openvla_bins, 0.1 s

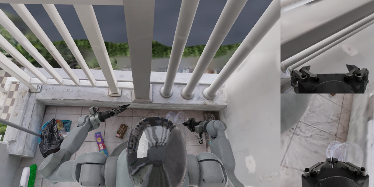R 301 211 1389, -43 5 90, -20 -98 -4, 2. L -77 80 1216, 92 -36 -15, -10 15 -98, 96. Camera 1555, -1 -37 -93

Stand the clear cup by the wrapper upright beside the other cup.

132 127 133 127 135 126 0 127 128 128 128 128 128 253
